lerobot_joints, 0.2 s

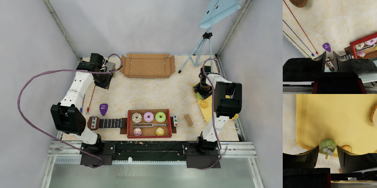R joints -7 107 68 -37 17 51, 361 -369 19, 17 -31 -94, -87 -50 1, 66. L joints -8 90 86 -65 6 15, 330 255 189, 34 -15 -93, -42 -91 0, 24. Camera -162 0 960, 50 4 -87, 1 -100 -4
{"right_j1.pos": -6.6, "right_j2.pos": 107.5, "right_j3.pos": 68.0, "right_j4.pos": -37.4, "right_j5.pos": 17.0, "right_j6.pos": 51.2, "right_grip.pos": 73, "left_j1.pos": -8.0, "left_j2.pos": 90.1, "left_j3.pos": 86.2, "left_j4.pos": -65.0, "left_j5.pos": 6.0, "left_j6.pos": 15.5, "left_grip.pos": 27}

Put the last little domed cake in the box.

{"right_j1.pos": -6.6, "right_j2.pos": 107.5, "right_j3.pos": 68.0, "right_j4.pos": -37.4, "right_j5.pos": 16.9, "right_j6.pos": 51.1, "right_grip.pos": 61, "left_j1.pos": -8.0, "left_j2.pos": 90.1, "left_j3.pos": 86.2, "left_j4.pos": -65.0, "left_j5.pos": 6.0, "left_j6.pos": 15.5, "left_grip.pos": 27}
